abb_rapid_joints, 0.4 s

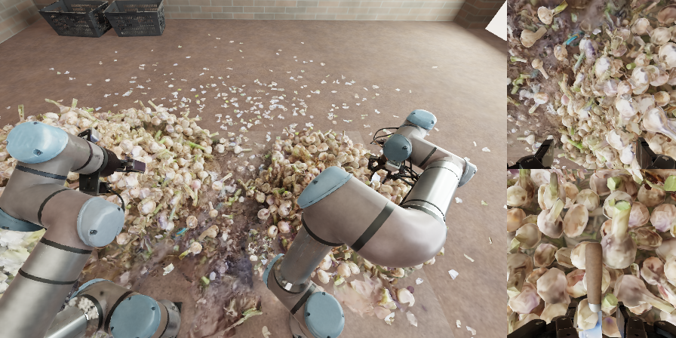R joints 43 -78 91 -102 -90 -12, 479 -595 220, -1 0 -100, 57 82 0, 45. L joints 71 -127 113 -103 -81 -16, 371 325 416, 49 -1 -87, 1 100 -1, 88. Camera -67 -54 964, 63 -2 -78, -2 -100 1
T_ROB_R: MoveAbsJ [42.7,-78.5,91.3,-101.7,-90.0,-11.9], vmax, fine, tool0;
T_ROB_R: g_MoveTo 44.7;
T_ROB_L: MoveAbsJ [71.1,-127.3,112.5,-102.7,-81.4,-15.9], vmax, fine, tool0;
T_ROB_L: g_MoveTo 87.6;

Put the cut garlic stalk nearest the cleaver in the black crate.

T_ROB_R: MoveAbsJ [42.7,-78.9,89.2,-99.2,-90.0,-11.8], vmax, fine, tool0;
T_ROB_R: g_MoveTo 44.5;
